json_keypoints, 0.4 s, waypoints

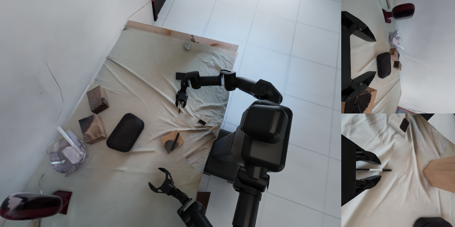R 474 -203 30, -9 47 -88, 98 18 0, 40. L 478 381 303, 92 -25 -31, -26 -97 0, 92. Camera 386 303 1449, 10 -28 -96, -94 -33 0
{"right": {"points": [484.6, -258.7, 135.6, 444.5, -208.4, 30.0, 503.3, -197.3, 29.9]}, "left": {"points": [368.0, 410.7, 340.6, 463.4, 326.9, 302.9, 492.7, 435.2, 303.4]}}

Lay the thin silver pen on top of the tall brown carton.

{"right": {"points": [483.5, -259.4, 113.9, 442.9, -209.0, 8.5, 501.9, -197.8, 8.2]}, "left": {"points": [367.9, 410.8, 340.6, 463.4, 327.1, 302.9, 492.7, 435.1, 303.5]}}
